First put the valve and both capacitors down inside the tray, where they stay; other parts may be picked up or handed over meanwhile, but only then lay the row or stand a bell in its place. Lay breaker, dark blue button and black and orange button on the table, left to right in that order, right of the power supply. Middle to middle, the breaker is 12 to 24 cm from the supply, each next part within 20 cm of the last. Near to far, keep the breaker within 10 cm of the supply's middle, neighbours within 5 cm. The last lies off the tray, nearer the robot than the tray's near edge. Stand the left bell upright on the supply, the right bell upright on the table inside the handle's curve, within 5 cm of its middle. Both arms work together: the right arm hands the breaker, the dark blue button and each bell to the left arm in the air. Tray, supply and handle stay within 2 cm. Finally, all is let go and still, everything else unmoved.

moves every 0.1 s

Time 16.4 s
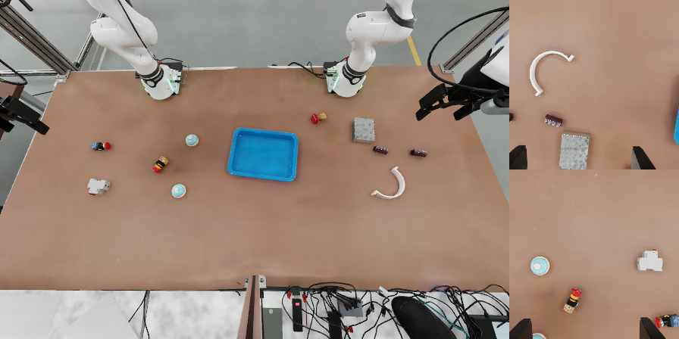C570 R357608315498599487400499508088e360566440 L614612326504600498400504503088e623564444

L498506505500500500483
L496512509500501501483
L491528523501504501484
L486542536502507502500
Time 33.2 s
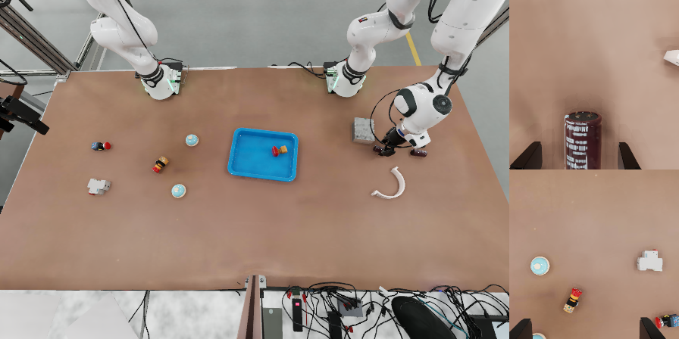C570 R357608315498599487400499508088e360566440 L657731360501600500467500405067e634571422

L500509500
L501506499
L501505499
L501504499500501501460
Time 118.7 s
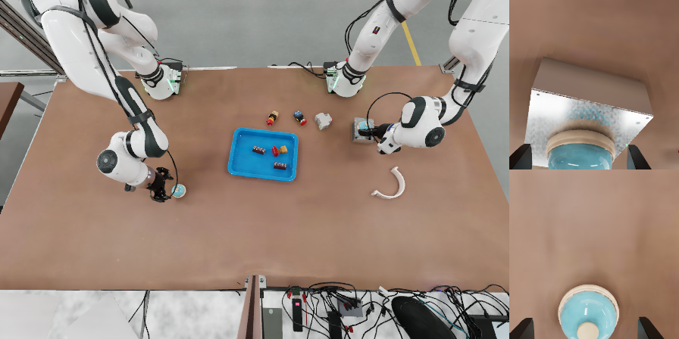C570 R400724306512599501498499600085e375588400 L637723384488582557402499481081e650575423

R499499502 L502498501
R499500502 L502498501
R499500502 L502498501
R500501502 L501498501
R500501502 L501498501
R500501502 L501498501
R500500502 L501498501
L501498501
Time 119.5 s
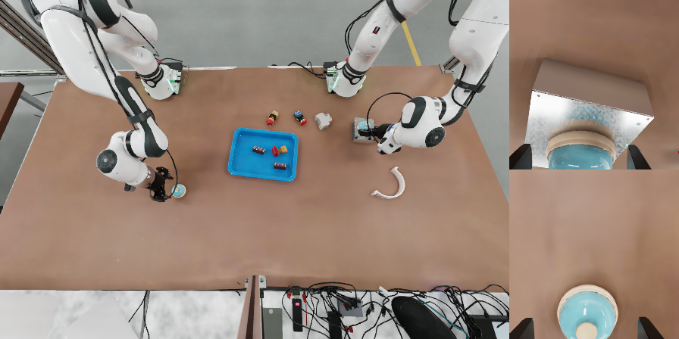C570 R399724306512599501498499600085e375588401 L637723384488582556402499480081e650575423

L501498501
L501498501
L501498501
L501498502
L501498502
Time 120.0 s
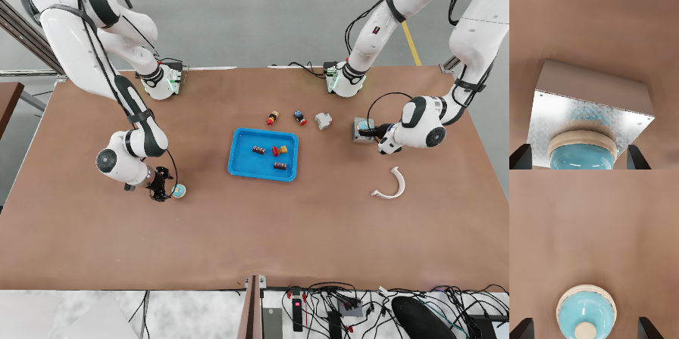C570 R399724307512599501498499600085e375587401 L638722383489582556402500481081e650574423

L500499502
L499499503
L499500504
L499500503
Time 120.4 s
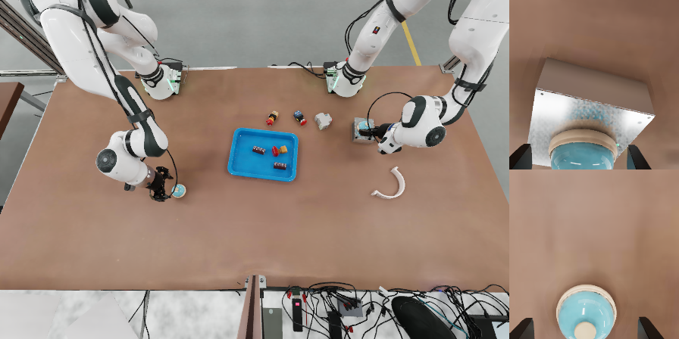C570 R399724307512599501498499600085e375587401 L638722383489582556402500481081e649574423

L500500502
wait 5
R500506499 L500494496
R501511499 L501489492
R501518499 L502479486
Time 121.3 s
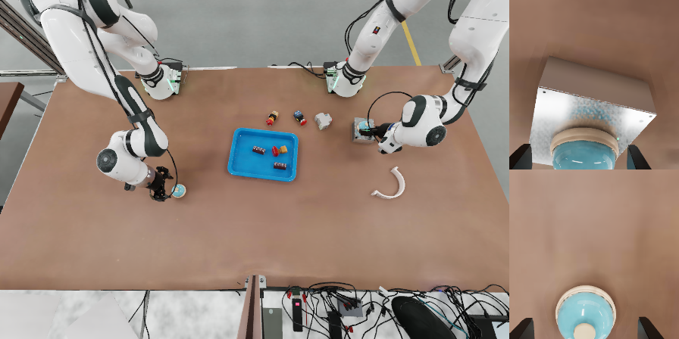C570 R399724307512599501498499600085e375587401 L638722384489582556402500481081e649574424

R502524498 L502469480
R502528496 L494466478
R502530495 L485467478
R502525494 L461472482502495502507
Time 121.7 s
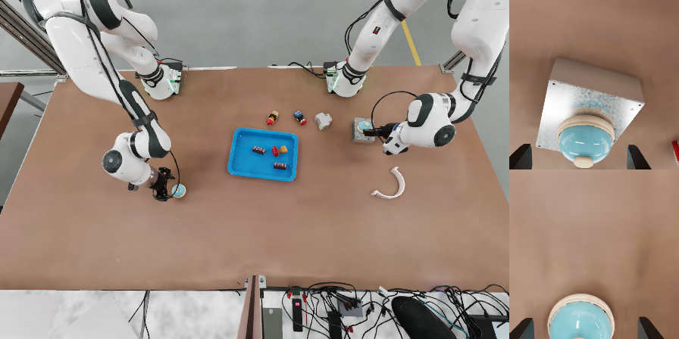C570 R399730308512599501499499600085e375589399 L637714378490583555402501481082e645572426

R502520493 L441476485502491502507
R502513493 L421480489502482502506
R503509492 L409482491502476501500
R503507492 L405484493502472500500
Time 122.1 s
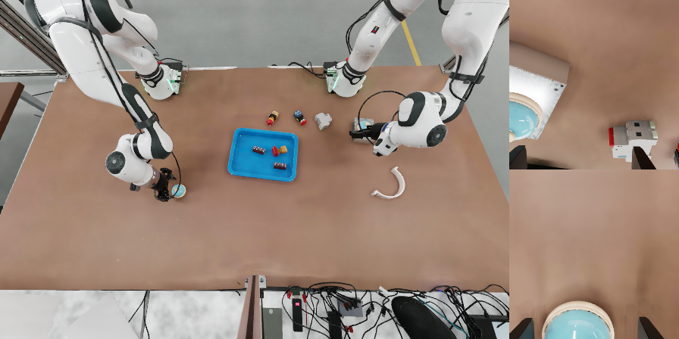C570 R399732308511599501499499600085e376591398 L615708375479582554407499464088e639570426

R503507492 L405487495501470499500
R503507492 L406489496500468499500
R502507492 L407490497500468498500
R502505492500499499460 L409491497500468498500
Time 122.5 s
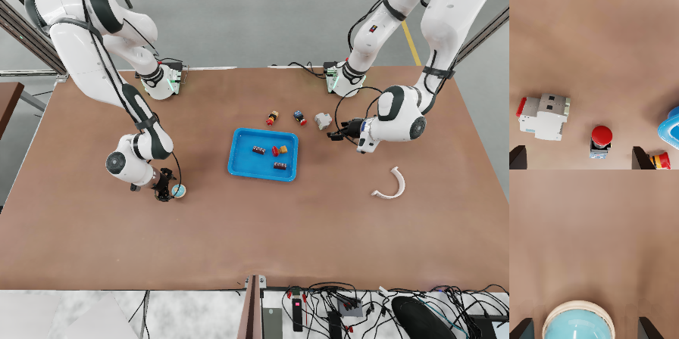C570 R399733308512599501499499600084e376591397 L585705374462581545422499437088e630568429

R502503492500499499460 L409490496500468497500
R501502494500500499460 L408490495500468498500
R500500496500500499460 L407489495500468498500
R500500498500500500460 L406488495500468499500
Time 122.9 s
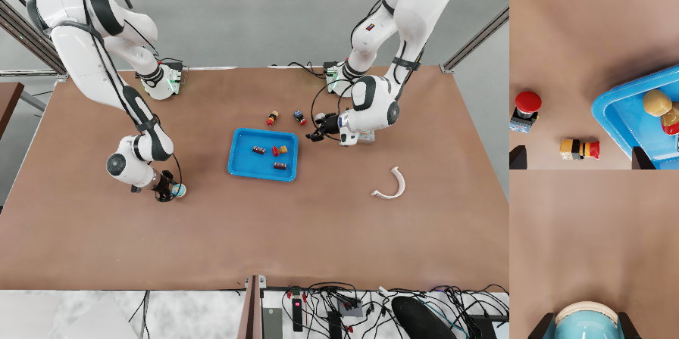C570 R400733307512599501498500600055e376592397 L557703373451582530447499415088e620566434

R500501498500500500460 L405487495500468499500
R500500498500500500460 L403486495501468500500
R500500498 L402485495502467501500
R500493498 L400485495503469503500
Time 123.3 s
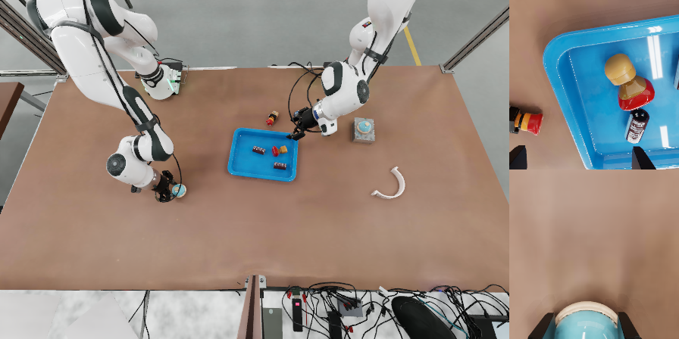C570 R400733307512599500498500600055e376592397 L532701371449586510476497403088e614566436

R499486499 L396485495504471506500
R499473500 L402486495506477509500
R499461502 L412492495507484509500
R506451512 L433498493508491507500
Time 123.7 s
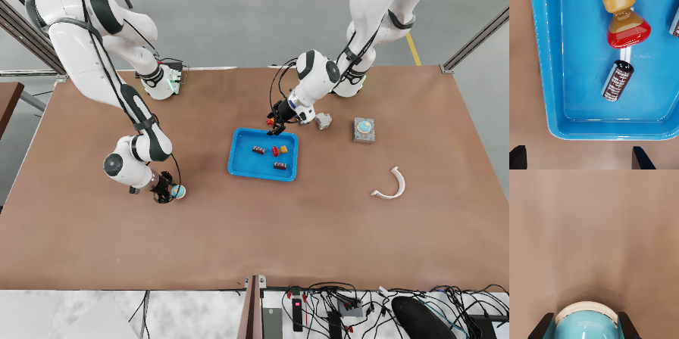C570 R401729304513599499498501600055e376591398 L508696372446584496497494400088e610568431

R513446520 L449503491508494505500
R532451538 L463505492507496504500
R548459554502501502490 L472505493506497504500
R561471569502501503490 L478505495505498503500
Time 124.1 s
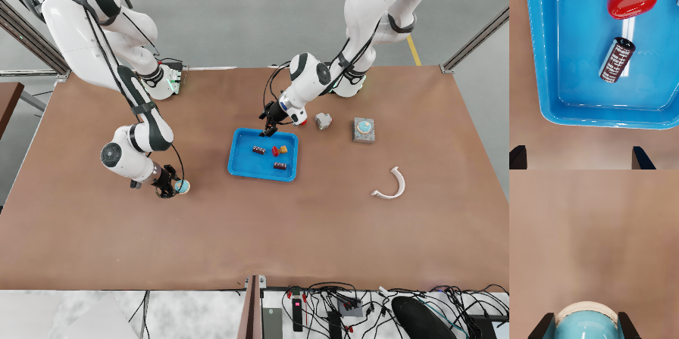C570 R413716309516599500497501600055e377584405 L501696371445583497500496400088e608571426

R565479576502501504490 L481505497505498503500
R564484577501501504490 L483505497505498502500
R561487573499501504490 L483505497505498502500
R558489570498501504490 L484505497505498502500
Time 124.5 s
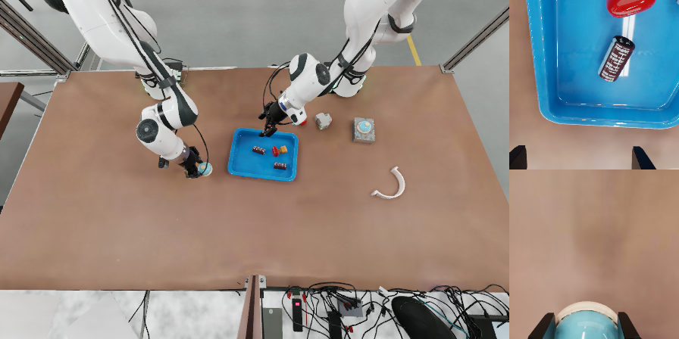C570 R438713330515599502497498600055e383579415 L500696370445583497500496400088e608571425

R557490568498501504490 L484505498505498503500
R557490567498501503490 L486505499504499503500
R558489565498501503490 L490506500504499502500
R556489562498501503490 L494506500
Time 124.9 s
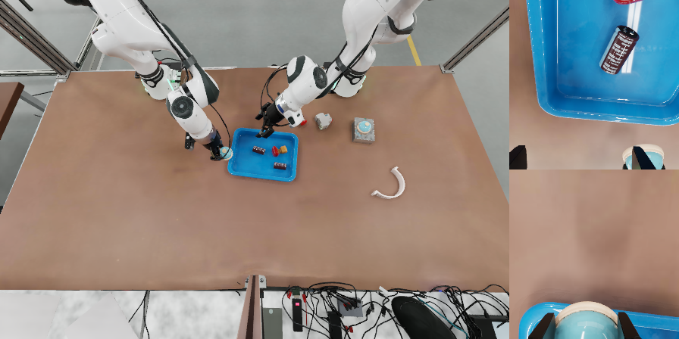C570 R458711347515599503497498600055e388578421 L497696370443582499502499400088e607572422

R555489560498502503490 L498504500
R547490551497502503490
R540490542497501503490 L501498501
R527491528497501503490 L502497501
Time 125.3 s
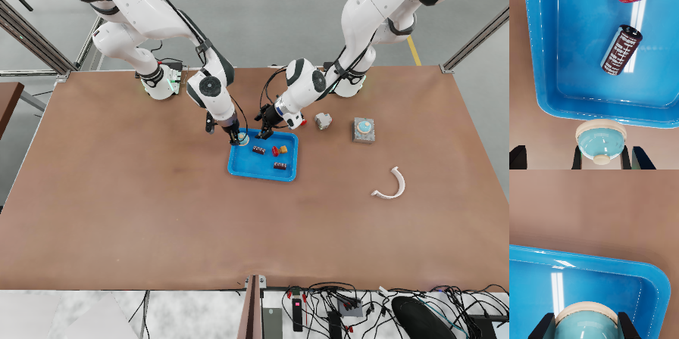C570 R479710366515599503497497600055e393577426 L496698369442582500502501400088e607574419

R518492518497501503490 L502497501
R507494508498502503490 L502497501
R502496504498502503490 L502497501
R498498501498501503490 L502497501
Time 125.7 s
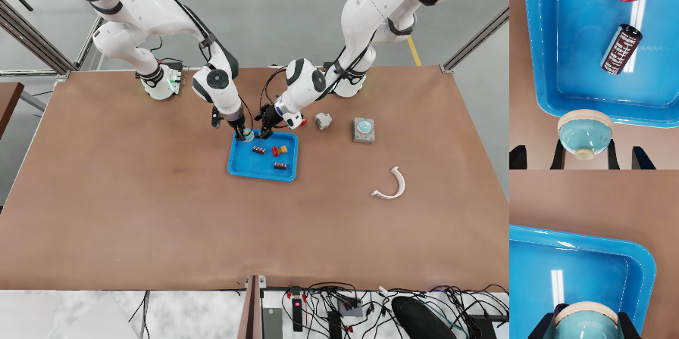C570 R483709369515599502497498600055e394577427 L496698369442582500502501400088e607574419

R496498500498501503490 L502497501
R496499500498501503490 L502497501
R496499500498501503490 L503498501
R496499500498501503490 L503499501
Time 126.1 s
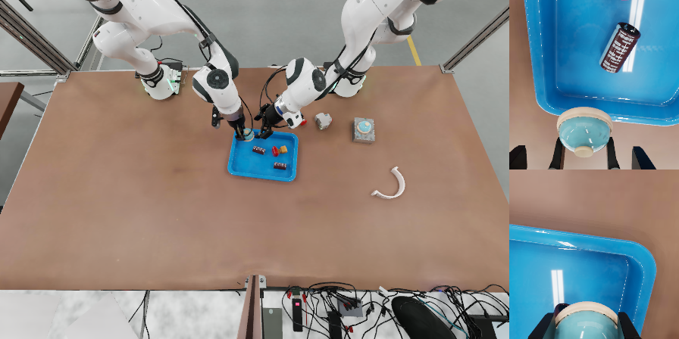C570 R483709369515599502497498600055e394577428 L496697369442582499502500400088e607574420

R496499500498501503490 L503500502
R496499501499501503490 L503501502
R497498502 L503502503
R497498501 L503502503
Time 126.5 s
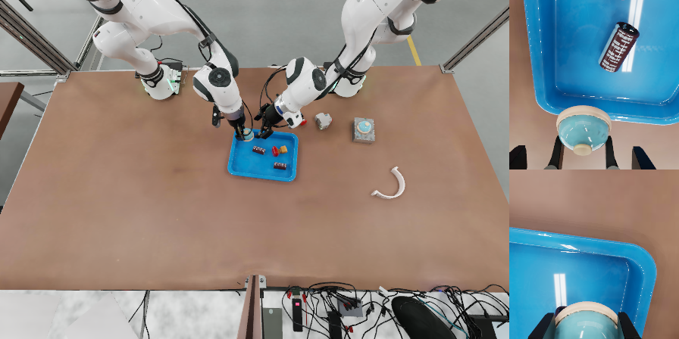C570 R483709370513599501498499600055e394577428 L496697369442582499502500400088e607573420

R497498500 L503502502
R497498499 L502501501
R498498499
R499498500
